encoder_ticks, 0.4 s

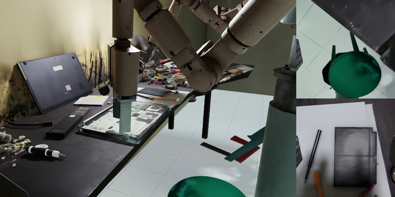R joints -28 84 54 -76 25 102 38, 622 -200 180, 45 1 -89, -7 -100 -4, 82. L joints -129 -107 86 -105 25 138 -29, 438 413 121, 5 0 -100, 65 -76 3, 82. Camera 141 915 364, 39 -87 -31, -91 -41 0
1732,2998,2665,1179,2336,3208,2479,82,579,831,3023,858,2328,3622,1722,82

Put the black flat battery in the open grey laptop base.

1695,3039,2649,1421,2261,2945,2437,82,579,831,3023,858,2328,3622,1722,81
